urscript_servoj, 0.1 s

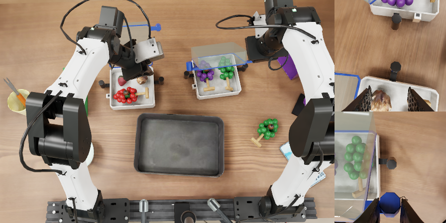R joints 2 115 101 -65 -1 -4, 432 -228 149, 19 3 -98, 12 -99 -1, 18. L joints -11 116 90 -51 31 64, 413 92 126, 11 -55 -83, -97 -22 2, 38. Camera 28 34 902, 30 0 -95, -2 -100 -1
servoj([0.0390, 2.0057, 1.7650, -1.1316, -0.0245, -0.0783]) # right
rq_move(207) # right
servoj([-0.1896, 2.0211, 1.5738, -0.8832, 0.5482, 1.1092]) # left
rq_move(155) # left

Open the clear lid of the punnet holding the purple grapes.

servoj([0.0625, 2.3386, 2.2993, -1.5312, 0.0146, -0.0759]) # right
rq_move(219) # right
servoj([-0.1719, 1.9361, 1.4726, -0.8236, 0.4730, 0.9066]) # left
rq_move(154) # left
